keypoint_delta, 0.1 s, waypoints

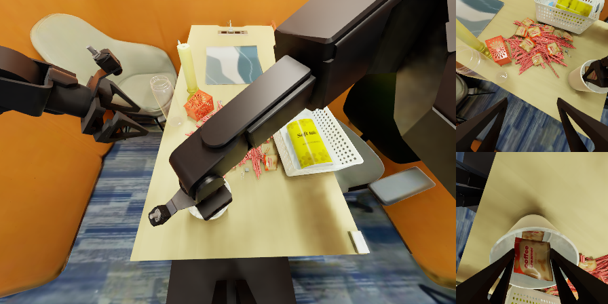R -42 365 87, 0 100 -1, -60 1 80, 58. L -207 257 238, 54 79 30, 49 -1 -87, 82. Base. Camera 443, 1 86 51, 100 -1 0

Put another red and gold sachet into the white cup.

R499505503498500503503500496 L501500500 B500500499
